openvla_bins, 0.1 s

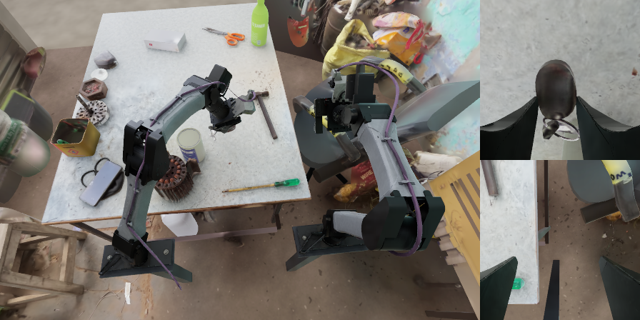R 287 -111 814, -5 -20 98, 100 -10 3, 86. L -56 -127 940, 41 28 87, 16 91 -37, 39. Camera 861, -2 -49 -87

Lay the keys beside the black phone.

128 128 128 128 128 128 255 128 128 128 128 128 128 74
